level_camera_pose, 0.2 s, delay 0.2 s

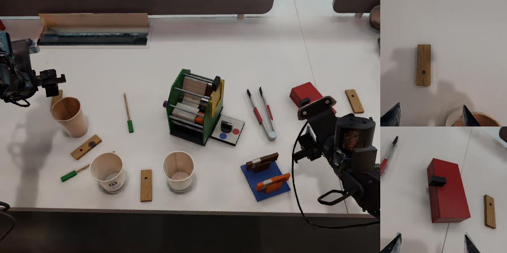R 279 615 422, 5 50 87, 87 -45 21, 50. L -383 580 524, -3 81 59, 99 -4 11, 51. Camera 711, -3 82 57, 100 4 0
R570654356505550587587455521050 L404645381497581559599496511051

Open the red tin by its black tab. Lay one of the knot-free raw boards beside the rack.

R569655361507551586584450522045 L400654390495588548599498514046
